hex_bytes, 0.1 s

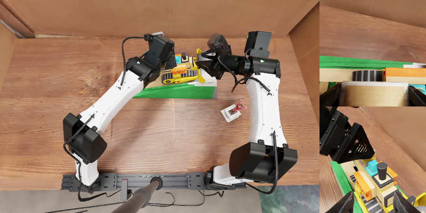R 149 559 373, -73 48 48, 52 -6 85, 36. L 16 626 428, 23 68 69, 95 -31 -1, 63. Camera 850, 0 95 33, 100 0 0

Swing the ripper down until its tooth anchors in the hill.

7F67F983B80F7F87F3968800800800800800800C07
